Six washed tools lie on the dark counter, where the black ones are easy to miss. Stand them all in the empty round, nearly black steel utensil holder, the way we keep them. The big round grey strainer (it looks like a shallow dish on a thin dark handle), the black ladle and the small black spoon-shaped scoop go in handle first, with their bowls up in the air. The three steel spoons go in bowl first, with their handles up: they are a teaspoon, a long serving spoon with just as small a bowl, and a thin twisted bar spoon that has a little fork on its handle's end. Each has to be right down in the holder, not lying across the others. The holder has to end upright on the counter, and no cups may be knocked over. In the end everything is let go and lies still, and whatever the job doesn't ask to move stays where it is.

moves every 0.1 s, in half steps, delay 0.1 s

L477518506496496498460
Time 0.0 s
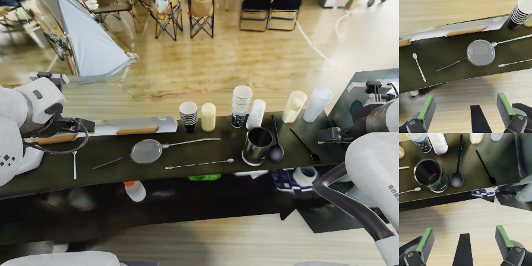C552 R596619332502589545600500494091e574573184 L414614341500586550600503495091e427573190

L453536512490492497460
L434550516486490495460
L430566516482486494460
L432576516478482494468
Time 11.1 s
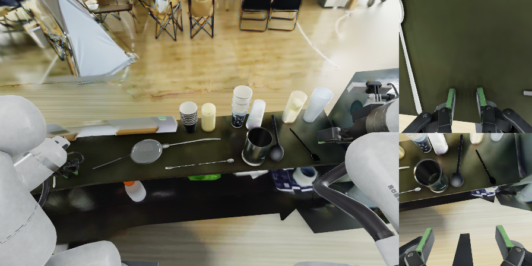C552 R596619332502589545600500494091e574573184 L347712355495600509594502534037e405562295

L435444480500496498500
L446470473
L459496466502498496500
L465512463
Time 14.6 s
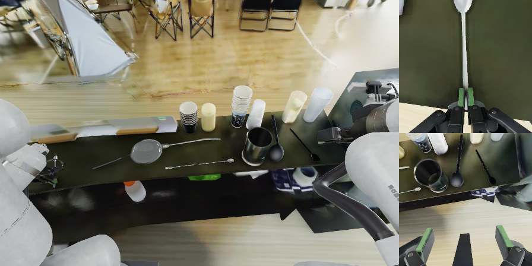C552 R596619332502589545600500494091e574573184 L333714348496600509593500537008e398564295

L502502500500500500493
L502502500500500500493
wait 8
L534466501499494494493
L568432506497490488493
L610408509494482479494
L638388508492478471493
L609404497494482477494
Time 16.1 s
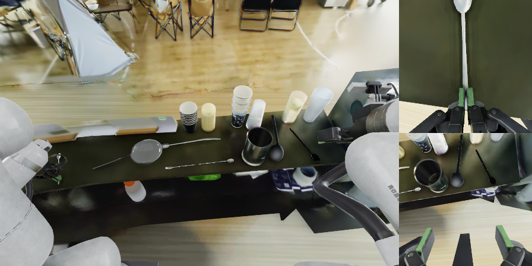C552 R596619332502589545600500494091e574573184 L344708352503600508591494542007e402561292

L596416486494484481494
L584430477491484483494
L590436478489482483494
L576446480489486487500
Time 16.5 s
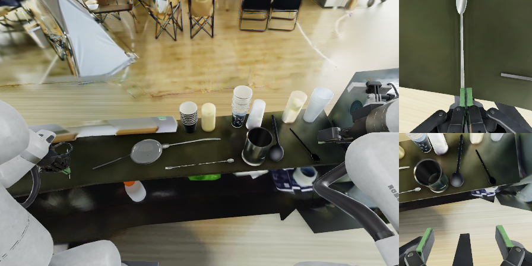C552 R596619332502589545600500494091e574573184 L357699354512599507587486548000e408556285

L580444485489486487500
L582442485489486487500
L500500500500500500500
L500500500500500500500
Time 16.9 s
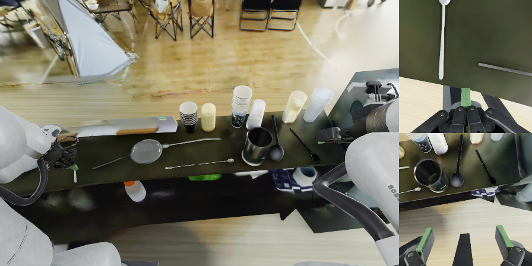C552 R596619332502589545600500494091e574573184 L367695355517598506584482551000e410554281

L488508495
L496502496
L494494499
L494490501
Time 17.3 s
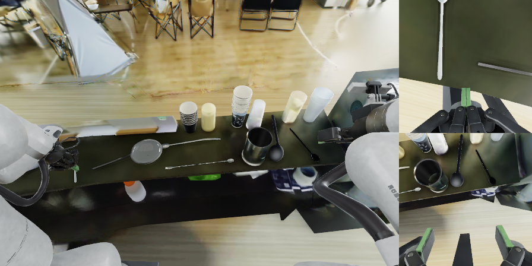C552 R596619332502589545600500494091e574573184 L366697354517598505584483551000e410554282

L494490501
L494490501
L482496500503504506528
L470504499505508514528
L464506495504514522525
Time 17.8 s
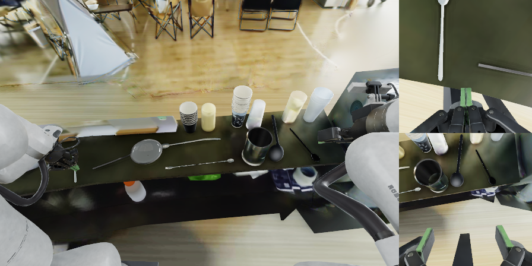C552 R596619332502589545600500494091e574573184 L365697355516599506585484550008e410554282

L467510489504518528516
L457524482501520530506
L452534478501522532500
L462530479500516524500
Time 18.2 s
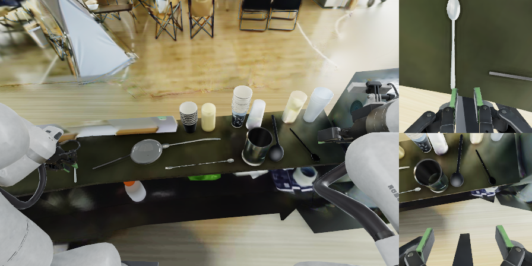C552 R596619332502589545600500494091e574573184 L359698356503600509590493544029e410554283

L475542482499512514500
L489546487497508508500
L497546492498504504500
L501544494
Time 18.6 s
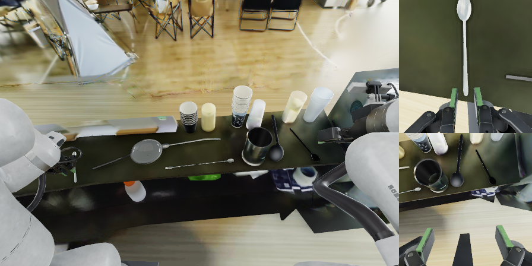C552 R596619332502589545600500494091e574573184 L355705354496600509592500539029e409557288

L500538498
L498532500
L498526502
L498518504
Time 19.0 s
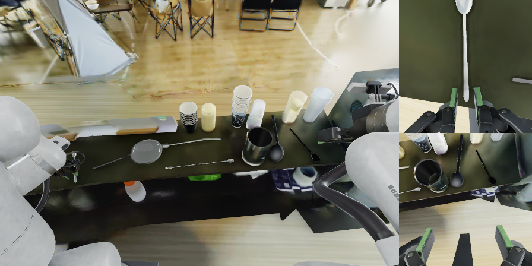C552 R596619332502589545600500494091e574573184 L355711353496600508592501539029e407559291

L498516504
L498516504
L498512504
L498510504
